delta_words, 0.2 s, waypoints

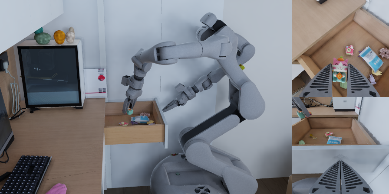R 126 822 1988, -81 57 -8, -10 1 100, 0. L -112 732 1773, -28 93 23, 62 -1 79, 46. Camera 768, 0 34 94, 100 0 0

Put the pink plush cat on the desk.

R up 1 tipaway 0 L left 113 up 22 near 63 tipnear 1 ccw 1 tipleft 1 close 45
